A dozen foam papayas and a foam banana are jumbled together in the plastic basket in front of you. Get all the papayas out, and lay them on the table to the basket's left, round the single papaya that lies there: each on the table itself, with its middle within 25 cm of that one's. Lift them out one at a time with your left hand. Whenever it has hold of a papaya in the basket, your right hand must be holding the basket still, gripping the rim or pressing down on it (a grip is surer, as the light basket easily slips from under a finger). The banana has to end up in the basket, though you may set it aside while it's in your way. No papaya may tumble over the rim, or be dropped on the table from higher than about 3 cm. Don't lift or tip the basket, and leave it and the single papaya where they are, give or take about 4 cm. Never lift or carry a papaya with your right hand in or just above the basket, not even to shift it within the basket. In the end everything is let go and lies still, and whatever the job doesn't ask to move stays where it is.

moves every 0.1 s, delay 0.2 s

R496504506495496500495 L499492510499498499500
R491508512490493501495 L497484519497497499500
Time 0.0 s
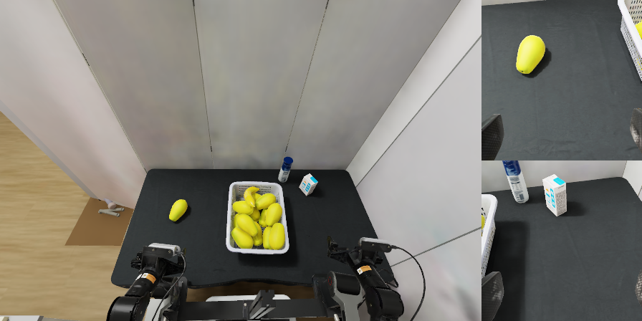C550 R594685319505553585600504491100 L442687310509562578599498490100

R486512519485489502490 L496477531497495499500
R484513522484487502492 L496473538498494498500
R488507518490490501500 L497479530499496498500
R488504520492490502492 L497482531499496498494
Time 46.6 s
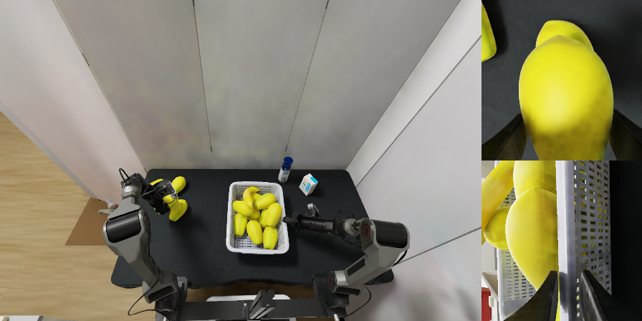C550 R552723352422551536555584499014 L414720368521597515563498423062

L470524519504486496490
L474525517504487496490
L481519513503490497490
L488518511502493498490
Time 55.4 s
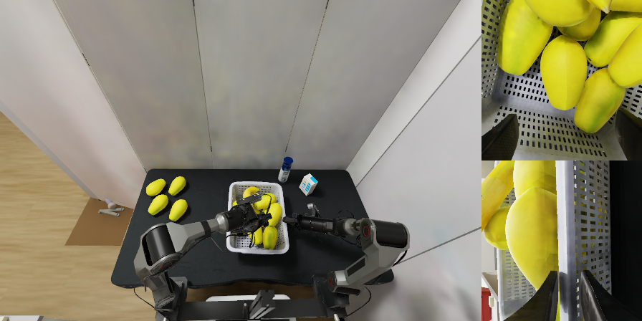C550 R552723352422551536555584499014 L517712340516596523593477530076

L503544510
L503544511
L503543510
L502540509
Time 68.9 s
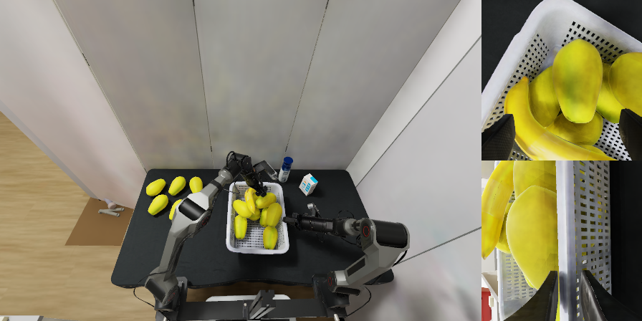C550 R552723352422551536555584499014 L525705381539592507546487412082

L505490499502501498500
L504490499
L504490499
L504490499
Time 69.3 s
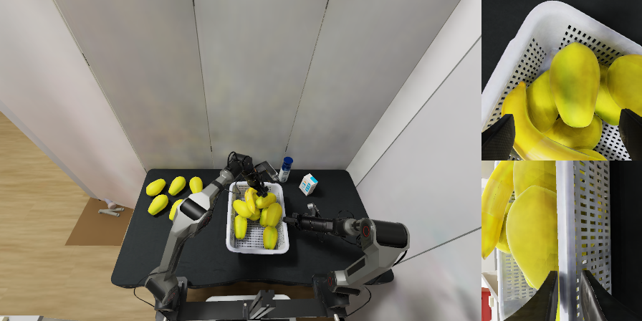C550 R552723352422551536555584499014 L526705381539592506545487412082

L503491499
L502492499
L501494500
L501495500
L500497500
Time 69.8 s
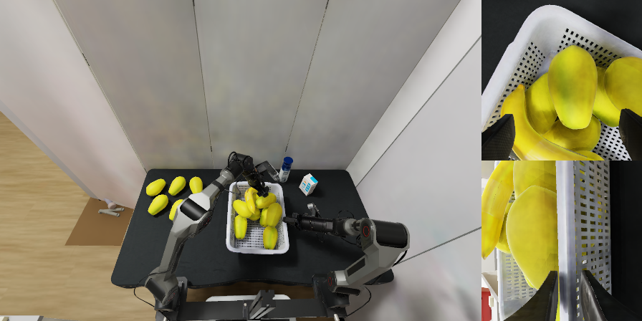C550 R552723352422551536555584499014 L527703381540591507544488411082

hold
hold
hold
hold
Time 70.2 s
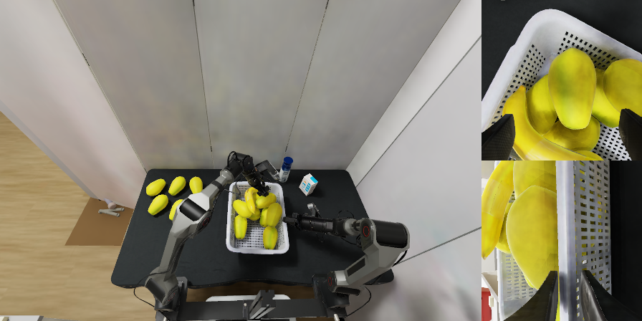C550 R552723352422551536555584499014 L527702381540591508544488411082

hold
L504511500497501500493
L509521499495501501493
L513534499492502501500
L515545497490502502500
L514547495489502503500
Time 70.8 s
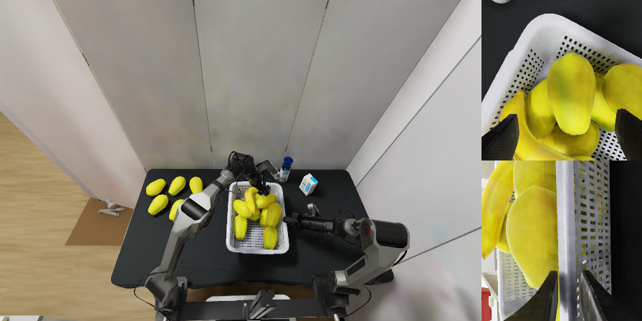C550 R552723352422551536555584499014 L530707382542591504544484412075

L513544494491502503500
L512539494493501502500
L510532495495501502500
L509526497496501502500
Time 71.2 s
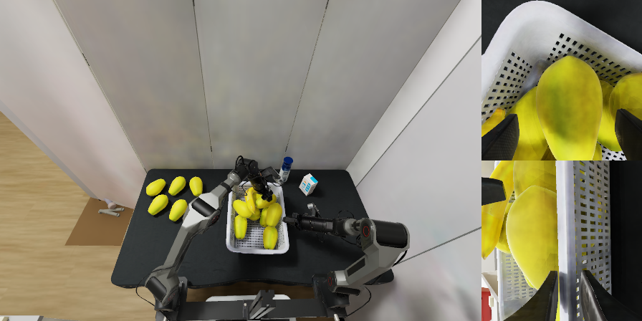C550 R552723352422551536555584499014 L534720381540592496543477412075

L508521499
L506519498
L503515497
L502511498
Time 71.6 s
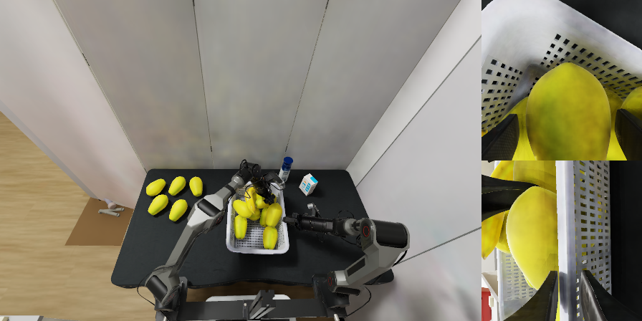C550 R552723352422551536555584499014 L537726380539592494542476412075

L501508499
L500508499
L500506499499499500470
L500504500500499500470
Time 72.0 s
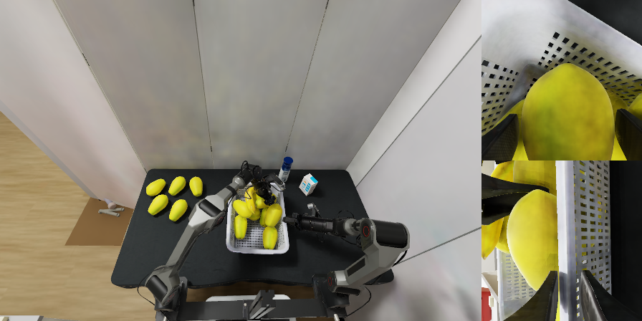C550 R552723352422551536555584499014 L537727380539592493542476413075

L500503499500500500479
L499502499499500501479
L498502499499500501479
L498493500
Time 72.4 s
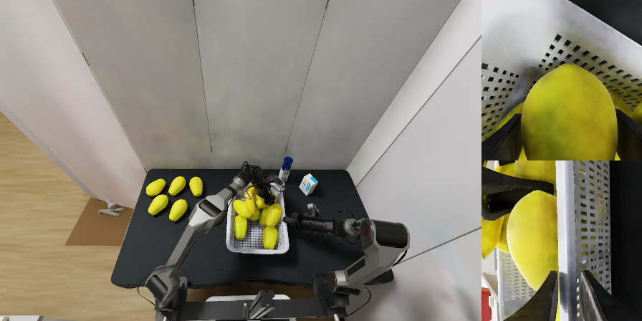C550 R552723352422551536555584499014 L538728380540592494543476413067

L497485501500500500490
L497468502503500498490
L496453503505501496490
L491435504507500493490
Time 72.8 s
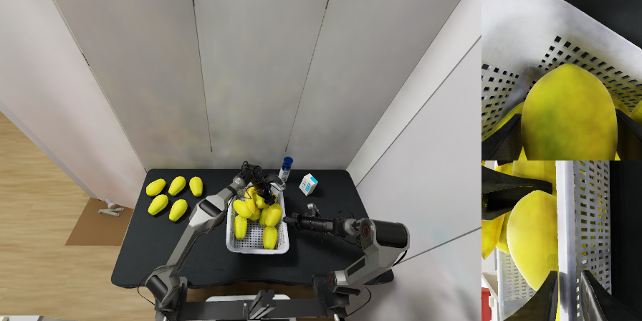C550 R552723352422551536555584499014 L538725380540591494543475413067

L485427503509500492490
L475435502508500493490
L467447501507500494490
L471465502506500495490
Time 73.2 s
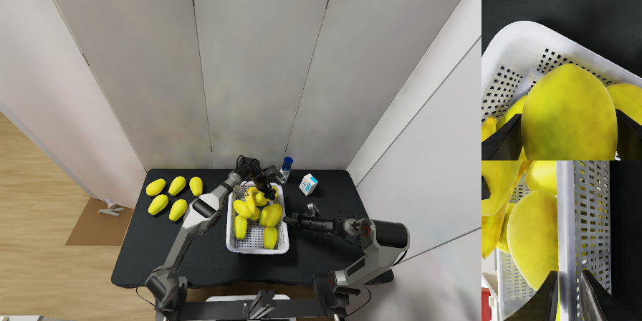C550 R552723352422551536555584499014 L535706380545589500541479411067

L478476503505500496490
L488485505504500497490
L496489503503500498490
L499491503503500498490
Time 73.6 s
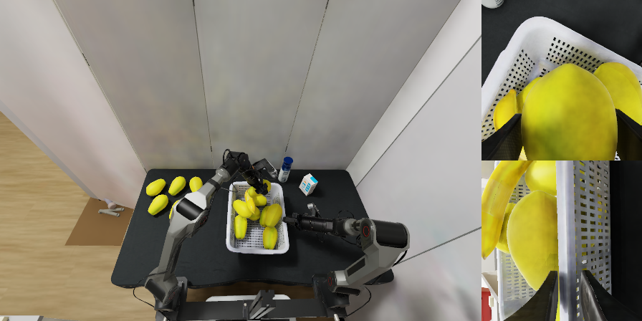C550 R552723352422551536555584499014 L526699380548588503541480411067

L499491503503500498490
L499491504503500498490
L500491503503500498490
L499492503
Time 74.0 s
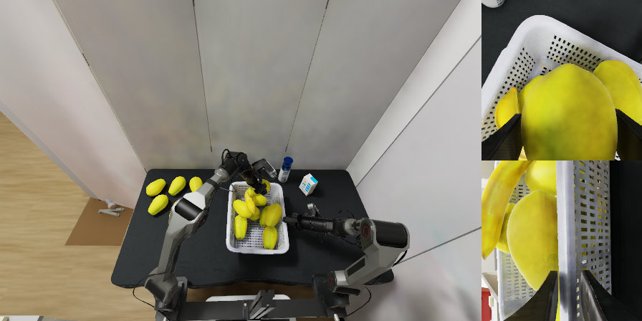C550 R552723352422551536555584499014 L526698380548588503541481411067

L499495503
L499498502
hold
hold
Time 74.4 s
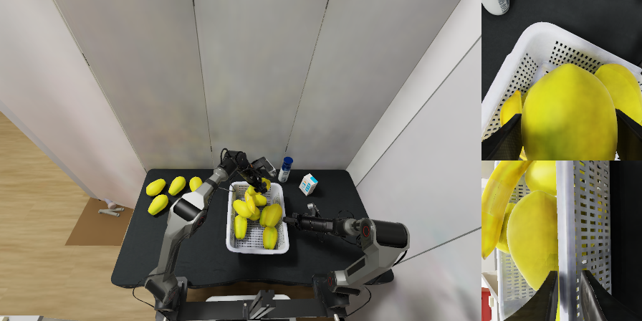C550 R552723352422551536555584499014 L526697380549587505541482410067

hold
L490500505500497501490
L480501510500493502490
L468501514500489503490
L460501519500486504490
L458501520500485504490
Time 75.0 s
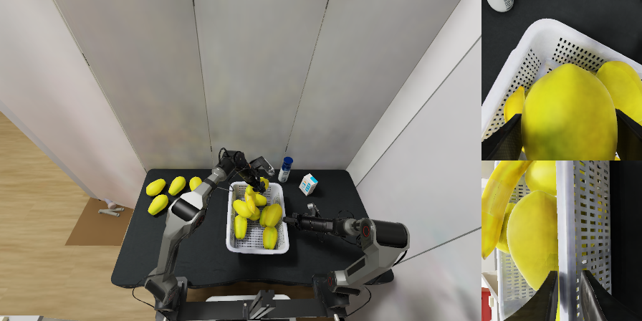C550 R552723352422551536555584499014 L520697383548587508546482413067

L458503520501484504490
L458505519501484504490
L460506518501485504490
L461511518501486503490
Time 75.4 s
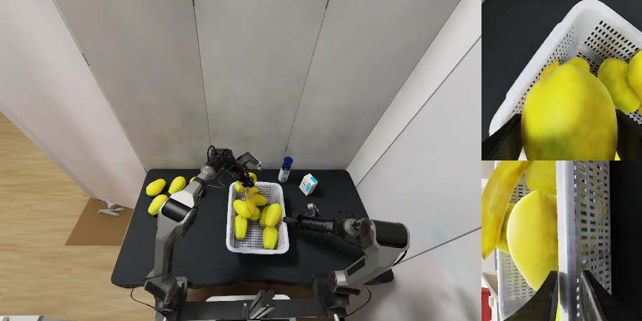C550 R552723352422551536555584499014 L506697389543589516561485422067

L461517518501486503490
L463519517501487503490
L465524517501488504490
L467527516501489504490
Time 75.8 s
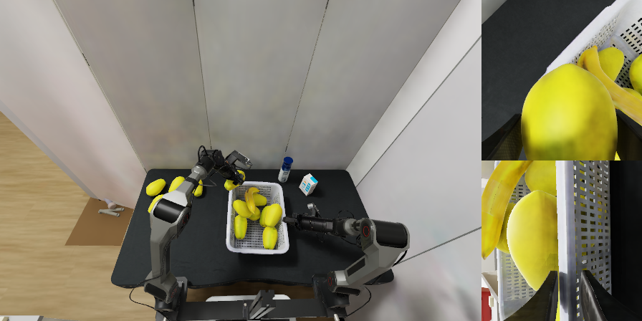C550 R552723352422551536555584499014 L495701393539590522571486431067

L469528515501490503490
L469530515501490503490
L469532515501490504490
L470534514501491504490
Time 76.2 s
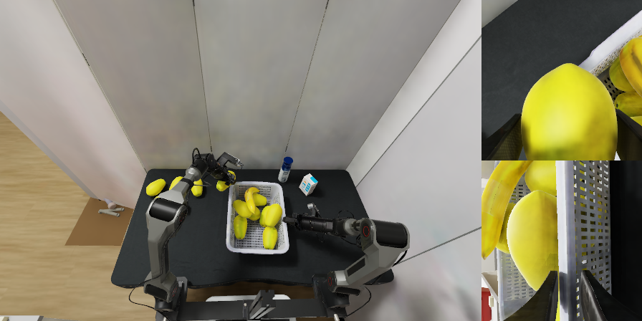C550 R552723352422551536555584499014 L485709397534590528579489440067

L471538514500492504490
L473541513500492503490
L474541513500493503490
L481539511500494503490
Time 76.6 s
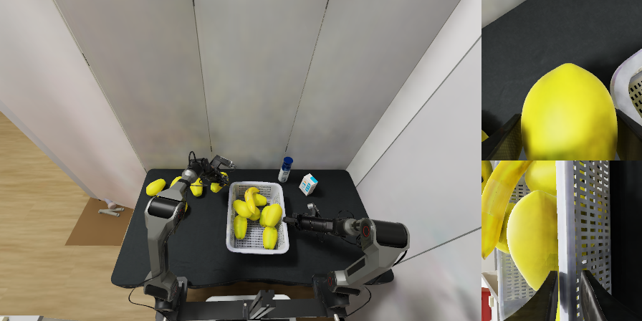C550 R552723352422551536555584499014 L476719402528590532585492448067

L488535509500497503490
L493531507500498502490
L495527504
L496523503
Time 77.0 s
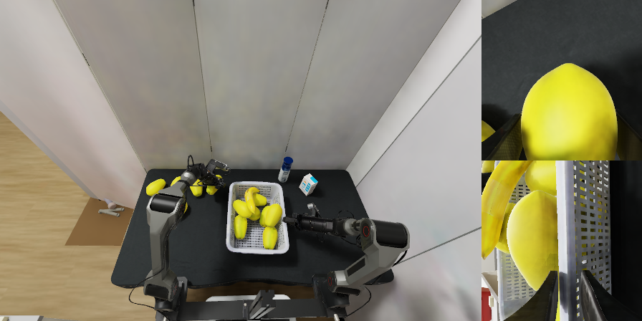C550 R552723352422551536555584499014 L471729405524591534588494453067

L497519502499499501490
L497515501
L498514501
L499515500
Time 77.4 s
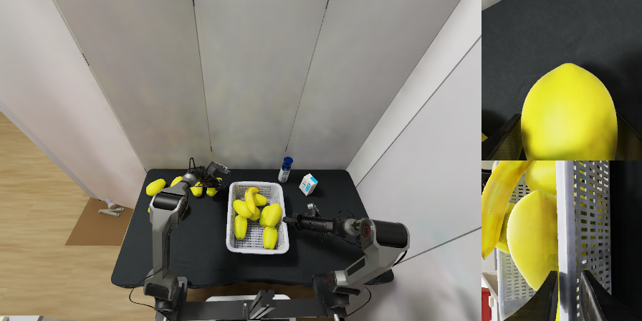C550 R552723352422551536555584499014 L470734406524591535588495453067

L500516500
L500515500
L500513500
L500510500
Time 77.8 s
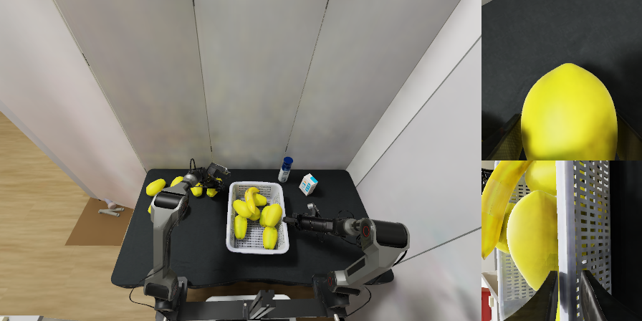C550 R552723352422551536555584499014 L470737407524591535588495453067

L499508499
L499506499
L499506500
L499506499
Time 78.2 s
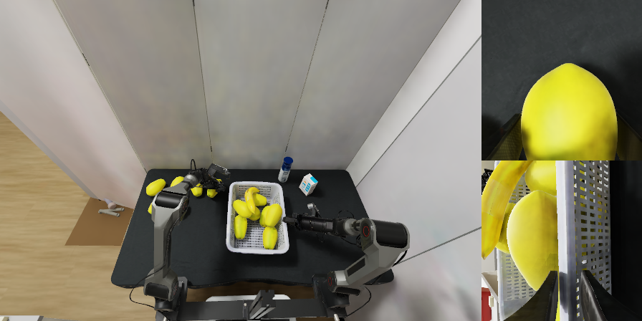C550 R552723352422551536555584499014 L470738407523591534588495453067

L499505499
L500503500
hold
hold
hold
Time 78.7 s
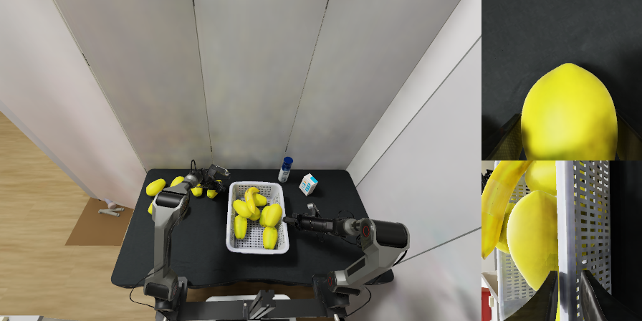C550 R552723352422551536555584499014 L470739406523591534588495453067

hold
hold
L500499501500500500515
L500499501500500500515
L498492498500500500511
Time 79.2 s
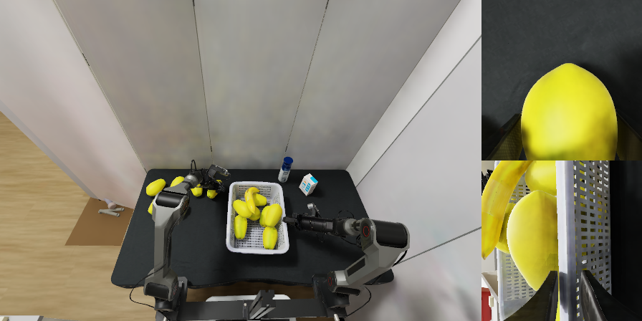C550 R552723352422551536555584499014 L470739407523591534588495453074

L496486493
L497472485498498499500
L498461477496496498500
L508456467491491495518
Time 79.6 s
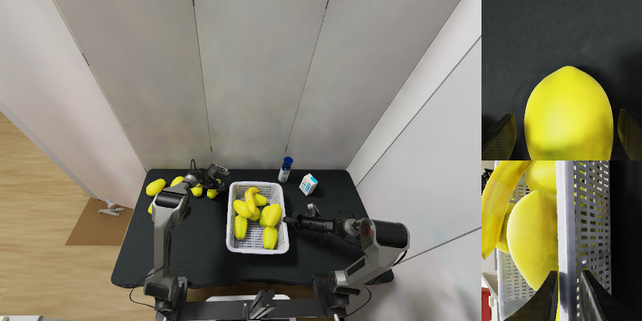C550 R552723352422551536555584499014 L470734406523591535589495454080

L518456460487487494518
L529462457484485493509
L534468456483483493500
L535469458484482494500
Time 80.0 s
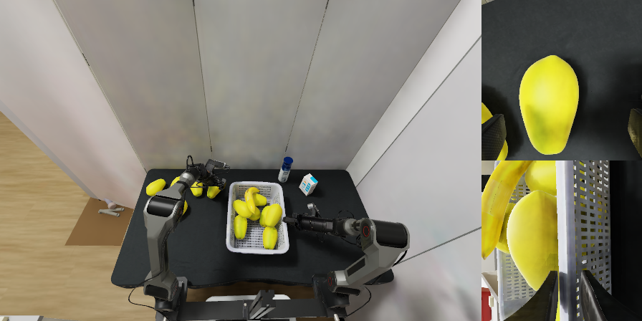C550 R552723352422551536555584499014 L475719396525592529594484469097

L535467460485481495500
L533469463486482496500
L530472466487484498500
L527477467488484499500
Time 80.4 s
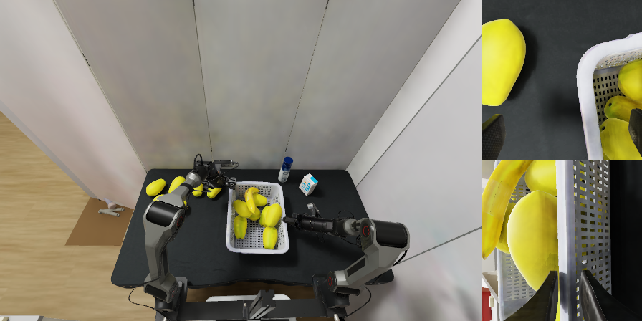C550 R552723352422551536555584499014 L486710387526594521596475490097

L527481467489484500500
L526485468489483500500
L524488470490484501500
L517491477492488501500
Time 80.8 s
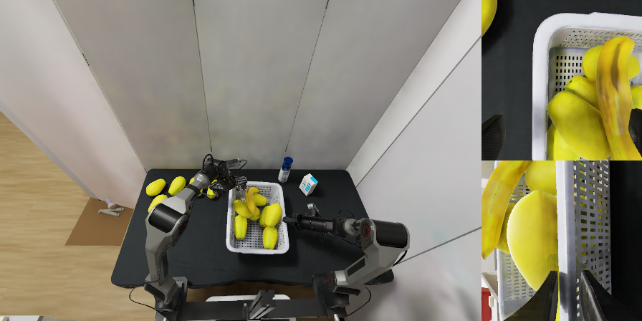C550 R552723352422551536555584499014 L498704377525596514595473513097

L514493480494490501500
L511496482495491502500
L510498483495492502500
L509498485495493502500
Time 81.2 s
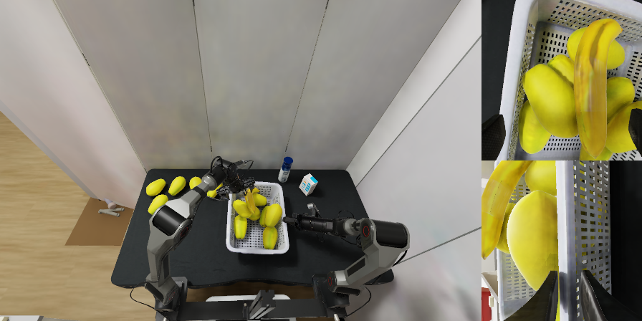C550 R552723352422551536555584499014 L503702372524596512593474525097

L507499487496495502500
L504500489497496502500
L504502490497496503500
L504503490497496503500
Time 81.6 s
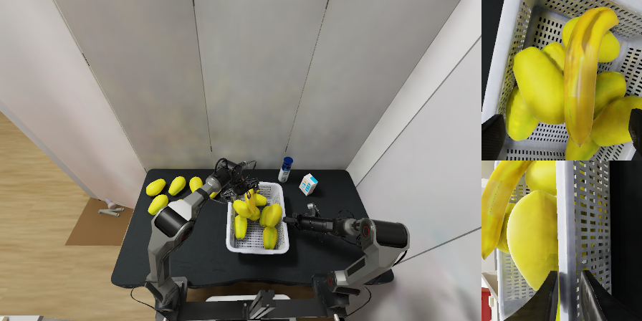C550 R552723352422551536555584499014 L507701369523597511591474533097

L504502490496496503500
L503503490496497502500
L501503492497498502500
L499503494498500502500
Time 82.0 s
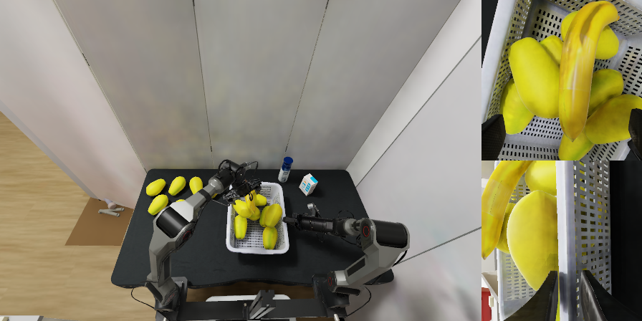C550 R552723352422551536555584499014 L509700368522597510590476537097

L498503495
L498503495498501502500
L498503495498500502500
L498503495
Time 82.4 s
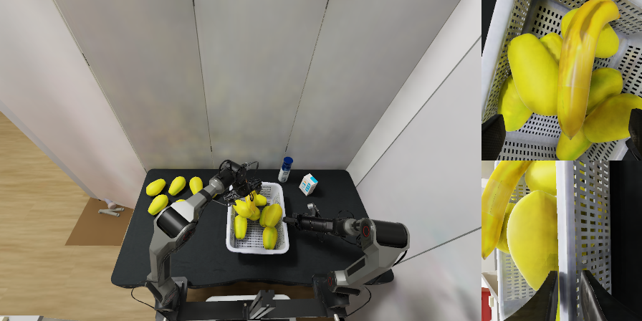C550 R552723352422551536555584499014 L509701367522597510589476538097

L498503496
L499502497
L499502498
hold
hold
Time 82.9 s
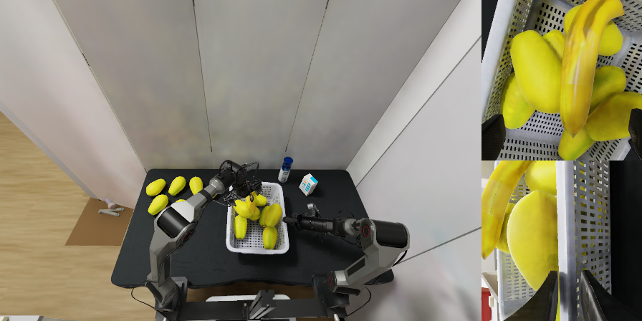C550 R552723352422551536555584499014 L509701366521597509590477538097

hold
L504500498501507501486
L509500497502513501486
L514499495504520501493
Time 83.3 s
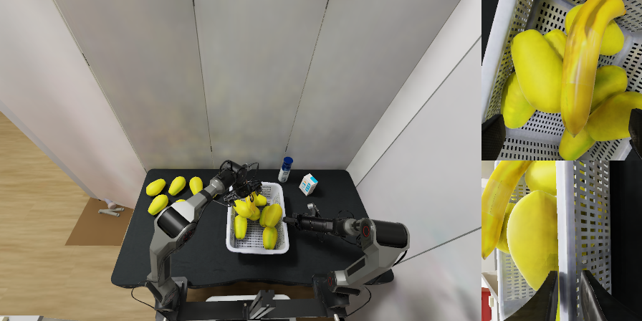C550 R552723352422551536555584499014 L509701366521597509590478538091

L517498496505524500500
L519497495506526500500
L519497495506526500500
L519497495506526499500
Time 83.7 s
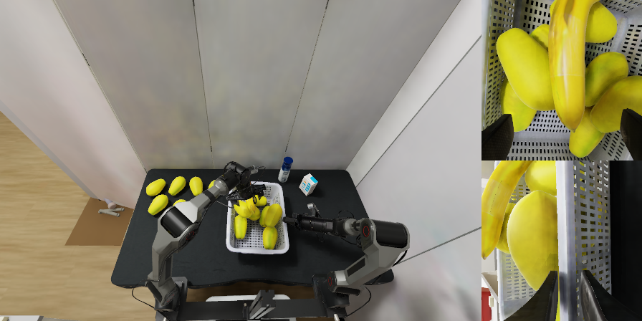C550 R552723352422551536555584499014 L513702365521598507597479515084

L519497495506526499500
L520496495506526499500
L521496494505526499500
L521496493505526499500
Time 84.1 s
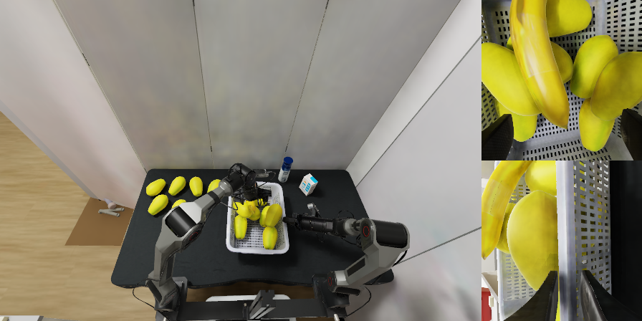C550 R552723352422551536555584499014 L518702363522597507597480485084

L521496493505526499500
L521496493506526498500
L521496493506526498500
L521498493506526498500
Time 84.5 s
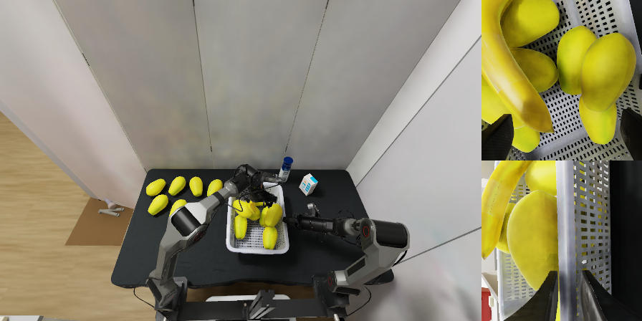C550 R552723352422551536555584499014 L525702361523597506587482454084

L522499493505526498500
L522506492504525499500
L523512492504525500500
L520524493501518502500
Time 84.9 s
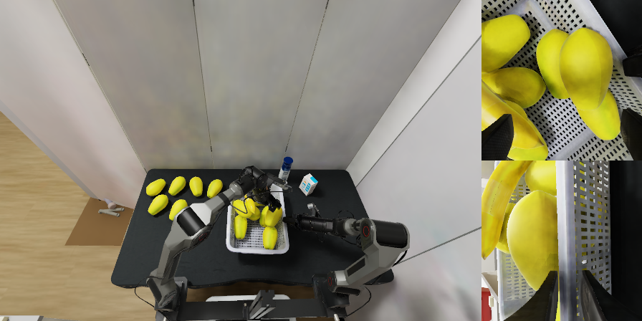C550 R552723352422551536555584499014 L530703360524597505573485433084

L517533495498511503500
L514538497496505503500
L512539498496502503500
L512537499497501503500
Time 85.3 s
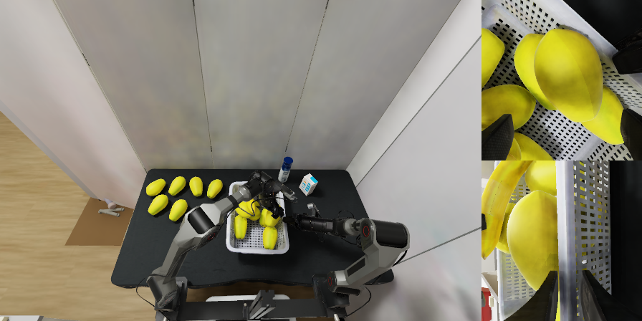C550 R552723352422551536555584499014 L535714357519598499562487423084

L513528500498501501500
L512521501
L510510502
L508502503
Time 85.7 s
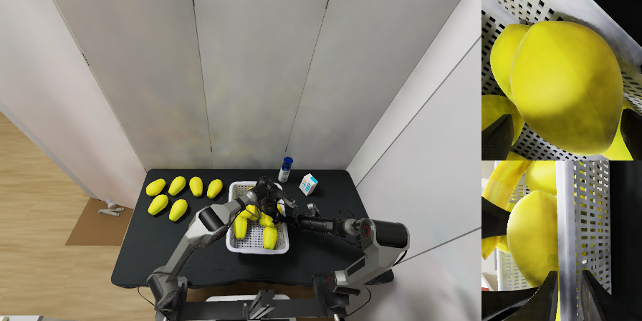C550 R552723352422551536555584499014 L536726356513599494562487422084

L507498503
L506498502
L505498502500500498461
L506498502500500498461
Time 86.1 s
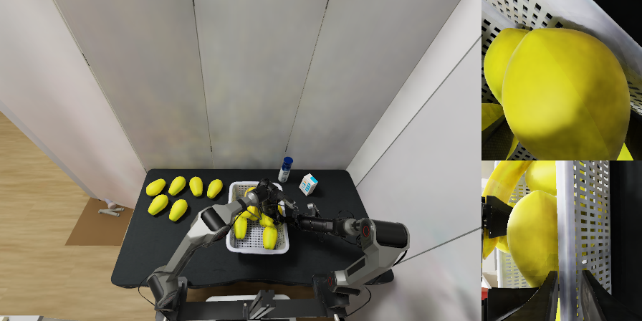C550 R552723352422551536555584499014 L537728356514599495562487422084

L505498502500500498475
L503497501500499498481
L503498501500499498482
L503498501501500498482
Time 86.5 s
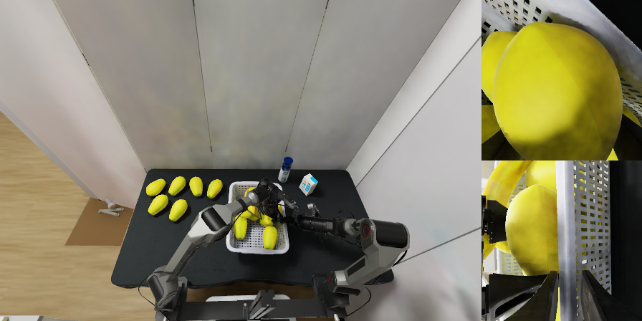C550 R552723352422551536555584499014 L537728357514599495562487423064

L502490501
L500482501502500497490
L497467502503500495490
L494453502504500494490
